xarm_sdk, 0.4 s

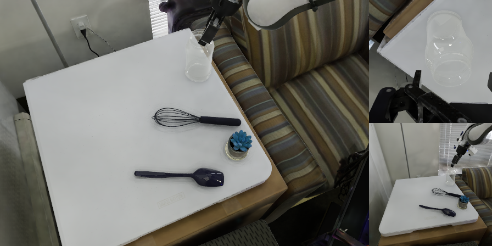R 733 -149 192, 32 9 -94, -25 97 1, 88. Camera 428 435 875, 26 -40 -88, -84 -54 0
arm.set_servo_cartesian([733.4, -148.9, 191.7, 179.3, 19.3, -165.7])
arm.set_gripper_position(850)

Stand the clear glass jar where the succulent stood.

arm.set_servo_cartesian([742.5, -147.3, 168.6, 179.9, 19.5, -165.0])
